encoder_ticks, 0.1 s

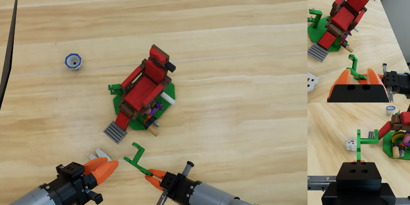R joints 75 104 -31 -35 -13 16, 166 9 101, 41 69 -60, 82 -56 -8, 7. L joints -65 75 -36 -4 10 -52, 192 91 201, 48 -66 -57, -32 -74 59, 26. Camera 138 1 756, 30 -2 -95, -8 -100 0
2905,3232,1695,1649,1898,2225,7,1308,2903,1639,2004,2165,1458,26

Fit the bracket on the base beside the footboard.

2933,3244,1700,1607,1852,2299,0,1308,2903,1639,2004,2165,1458,25
